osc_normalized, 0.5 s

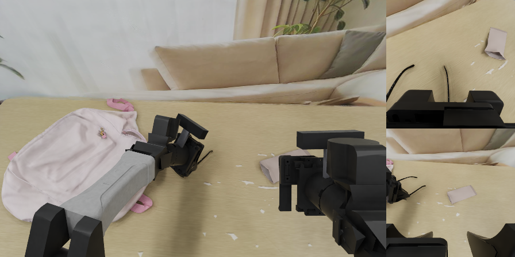R 336 -227 217, 75 0 -66, -1 -100 -1, 73. L 517 8 57, 50 -50 -71, -70 -71 1, 20. Camera 91 -38 700, 67 5 -74, 0 -100 -6

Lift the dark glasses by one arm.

[0.000, 0.000, 0.000, 0.000, 0.000, 0.000, -0.98, 0.030, -0.031, -0.075, 0.000, 0.000, 0.000, 0.46]
